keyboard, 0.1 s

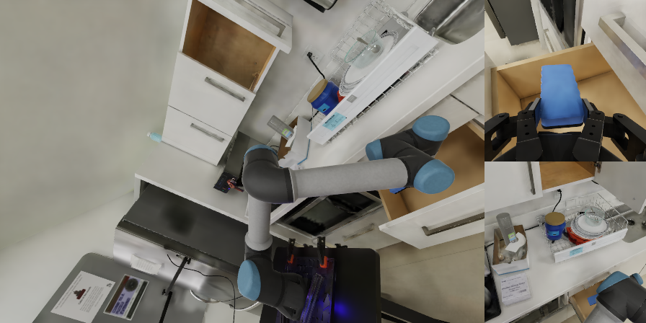R 6 712 678, -50 71 50, 72 2 70, 48. Camera 551, -31 16 94, 45 89 0

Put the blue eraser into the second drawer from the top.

> a6 f23 i1 q3 j1 x38
